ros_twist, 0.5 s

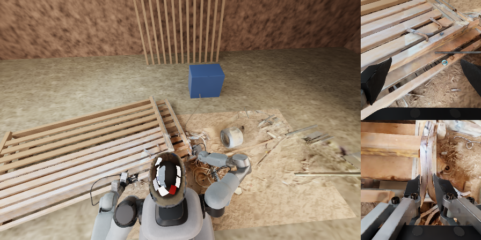R 566 -210 208, 60 21 -77, 33 -95 0, 18. L 302 327 436, 78 -23 -58, -28 -96 0, 92. Camera -100 -35 1562, 63 -4 -77, -7 -100 -1

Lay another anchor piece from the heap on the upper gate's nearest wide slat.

right_twist: {linear: {x: 0.007, y: 0.174, z: 0.144}, angular: {x: 0.00, y: -0.01, z: 0.29}}
right_gripper: {position: 0.000}
left_twist: {linear: {x: 0.000, y: 0.000, z: 0.000}, angular: {x: 0.00, y: 0.00, z: 0.00}}
left_gripper: {position: 0.092}
